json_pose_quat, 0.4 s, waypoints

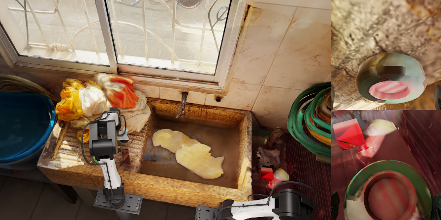R 113 -518 99, 78 -30 -55, -36 -93 -2, 97. L 247 356 192, -19 33 -93, -77 -64 -7, 98. Camera -338 -43 1414, 58 10 -81, 16 -99 0
{"right": {"position": [0.113, -0.518, 0.099], "rotation": [0.081, 0.864, -0.167, 0.468], "gripper": 0.097}, "left": {"position": [0.247, 0.356, 0.192], "rotation": [0.112, -0.891, 0.411, 0.156], "gripper": 0.098}}

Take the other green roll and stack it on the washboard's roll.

{"right": {"position": [0.116, -0.522, 0.092], "rotation": [0.083, 0.867, -0.176, 0.459], "gripper": 0.066}, "left": {"position": [0.256, 0.336, 0.247], "rotation": [0.116, -0.895, 0.412, 0.126]}}
